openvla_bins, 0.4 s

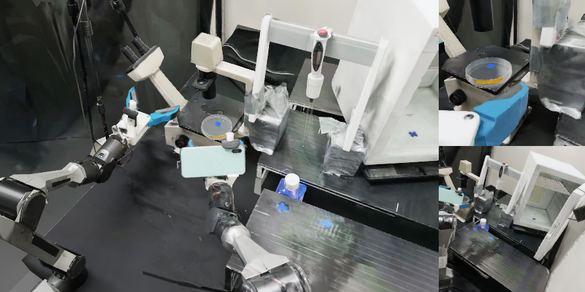R -10 -8 1074, 1 -64 77, 100 0 -1, 123. Camera 1014, 0 -66 -75

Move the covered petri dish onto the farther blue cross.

128 121 137 127 126 127 210
